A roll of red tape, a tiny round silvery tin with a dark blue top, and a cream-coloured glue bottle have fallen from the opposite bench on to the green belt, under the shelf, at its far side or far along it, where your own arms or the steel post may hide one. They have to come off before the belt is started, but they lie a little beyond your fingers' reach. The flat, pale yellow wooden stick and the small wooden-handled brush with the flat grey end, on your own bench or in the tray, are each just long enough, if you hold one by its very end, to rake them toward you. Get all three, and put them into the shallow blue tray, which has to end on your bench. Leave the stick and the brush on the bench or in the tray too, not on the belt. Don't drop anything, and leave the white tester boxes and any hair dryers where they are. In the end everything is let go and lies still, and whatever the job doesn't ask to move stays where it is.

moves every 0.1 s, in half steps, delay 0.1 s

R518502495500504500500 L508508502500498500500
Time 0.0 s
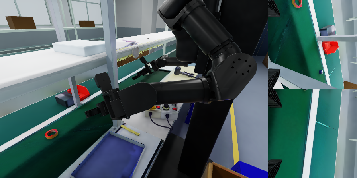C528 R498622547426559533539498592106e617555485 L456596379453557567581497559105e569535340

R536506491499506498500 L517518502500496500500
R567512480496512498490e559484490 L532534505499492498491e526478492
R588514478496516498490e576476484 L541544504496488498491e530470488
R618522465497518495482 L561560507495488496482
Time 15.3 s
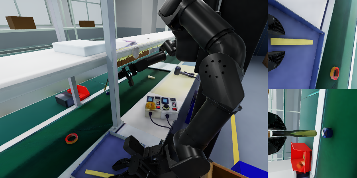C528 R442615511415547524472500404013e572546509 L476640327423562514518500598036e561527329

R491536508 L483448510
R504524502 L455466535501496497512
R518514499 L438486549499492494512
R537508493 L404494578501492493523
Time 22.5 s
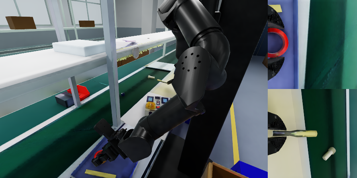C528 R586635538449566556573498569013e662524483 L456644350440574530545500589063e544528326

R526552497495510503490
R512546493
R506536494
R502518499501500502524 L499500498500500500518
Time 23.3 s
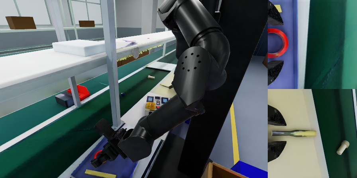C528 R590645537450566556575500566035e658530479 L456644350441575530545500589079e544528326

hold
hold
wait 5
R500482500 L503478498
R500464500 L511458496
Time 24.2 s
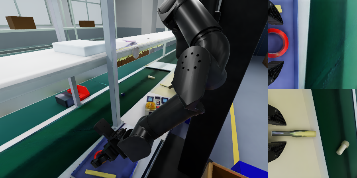C528 R590644537451566557575500566036e659528479 L456643350441575530545499589080e545525324

R497450506500502500500 L522432499
R496448509500504500500 L531418503
R484460528498512501509 L541426527499502498500
R477476541497520499509 L546442550498504497500
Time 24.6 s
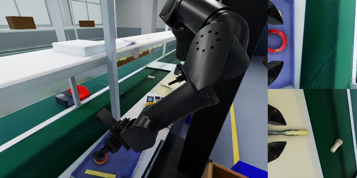C528 R589635539454567558579500562038e662525480 L461629351441575529545500590080e549514318

R459484569498528501519 L559456588496504493500
R446490588497536502515 L567462614495504491500e526478497
R433488609497546502526 L576460638499506489495e526494501
R424486621497552502520 L579460639500504491495
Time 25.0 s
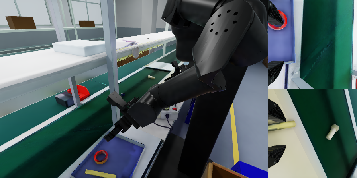C528 R582634555472570566592500539059e654533482 L474621371446580527547502588079e552509316

R414484629497554502530 L576460643500504491493
R415486631495554503521 L577462645499504489495
R419490629495548503526e366570571 L565464652501508493495
R421494625497544502517e359550584 L556470657502510495500
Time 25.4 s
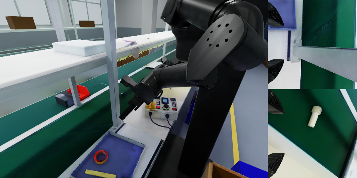C528 R569633579499574568600500502090e633548490 L489614398452584526549502587072e553516321

R428504617498530501515 L541484661505512497500e496608566
R428514605499518503509 L526492667509516500500e495614585
R446522583498508501500 L505508663510518506500
R453520568 L491520659511522507500
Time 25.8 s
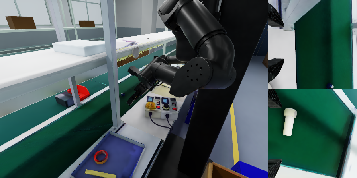C528 R557636600509574566599500487105e611553504 L495613429455583533558499581070e549535334

R471514546 L480536651514524508500
R479508532 L466542648515526510500
R488504516 L461548642513526511500
R495500507 L456548642514526513500
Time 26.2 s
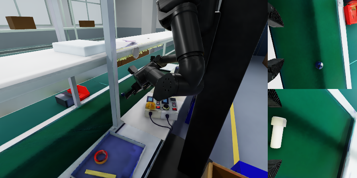C528 R553638607509575566599500486106e602552510 L489622458457577548572497569070e539548351

Re507496512 L457550639514528513500
Re509494511 L458550637512528514500
L458548632511526512500e453522607
L460548628513524511500
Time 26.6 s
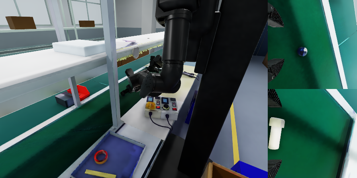C528 R553638608509574566599500487106e602551512 L481632485462568563584498554070e528554370

L465540605510520510500
L472534585507518508500
L481522559505512504500
L485512543503508505500
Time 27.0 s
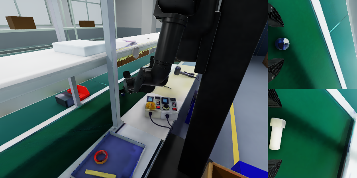C528 R552638607509575566599500487106e602551512 L475639502466561571590499543070e522555386

L494508522
L501502511e486496508
L503498505e488496500
hold
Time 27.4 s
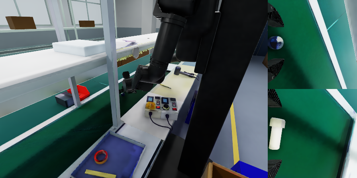C528 R552638607509574566599500487106e602551512 L475640505467561572591500542070e520555391

hold
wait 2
R500514504 L498508504
R502528508 L497518506
R500540509 L499524510
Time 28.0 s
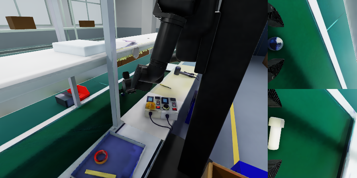C528 R553640609509574566599500486106e599550513 L474642505467560572591500542070e519554393

R499548510 L498526513
R499538507 L497522511
R499528503 L498516508e484492525
R496514500500500500460 L498508505500500500460e485494513
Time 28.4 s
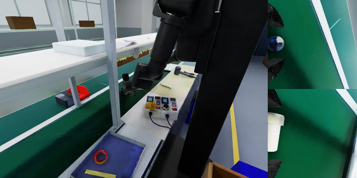C528 R554648611509574566599500486106e593549515 L473646507467560572591499542070e519554398

R496506498500500500460 L498502501498502501460
R495500498501500502460 L499502498500500500460
R496502498500500500460 L500500500500500500460
R495502496500500500460 L500500500500500500468
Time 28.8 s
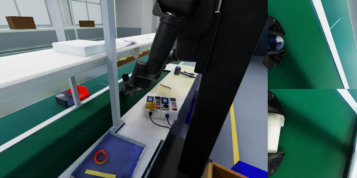C528 R554648611510574567599500486080e591549516 L473646507467560572591500542032e518553399

R495502496498500501460 L503500501500500500469
R498502497498500501460 L502500499500500500469
hold
hold
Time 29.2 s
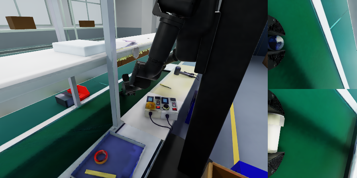C528 R553648611509574566599500486080e592549515 L473646508467560573591500541032e517553398

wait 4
R500482491 L504480491
R497464483 L508460482
R493438479503496501490 L516444468499498498490
R490424474 L523436459498496497490
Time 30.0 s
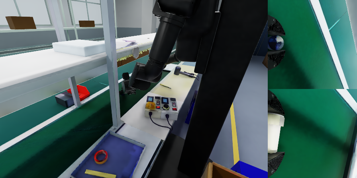C528 R553642607510575565599499486080e599551512 L475640503466562571591500542032e518554389

R480434456503484501490 L536446434492486491490
R470450443503474501490 L544460411487478485490
R461476414502460499490 L561472385481472479490
R448490396501448502490 L563476368477466476490
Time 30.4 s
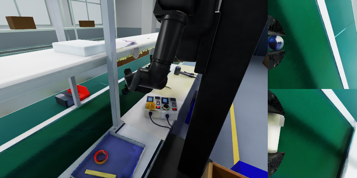C528 R547632595498574567600500503080e613551507 L483632485463572559583497556032e522554372

R441500375500438500490 L568478360475466473490
R437500368502432499490 L565476360476464474490
R430500360500430500490 L555476358478464478490
R433502361499430498490 L553482355479466480490
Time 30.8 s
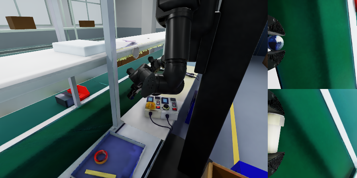C528 R533633569468574559588501548080e626548506 L496628456466587535565495576032e535551356

R433500361502430499490 L529484348484470488490e577460422
R433498361502430499490 L515484344490474494490e572442409
R432500359500430500490 L492488336496480505490
R429496363501430502490e485494527 L477490341501486511490
